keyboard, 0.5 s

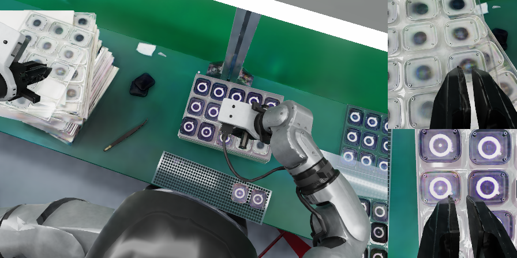R 92 645 144, -42 90 11, 28 2 96, 11. L -279 514 231, 32 75 57, 88 0 -48, 8. Camera 720, 0 98 22, 100 0 0

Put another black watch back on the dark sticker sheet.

R> a2 f4 w1 x1 L> a6 f3 w3 k5 q6 j2 x1
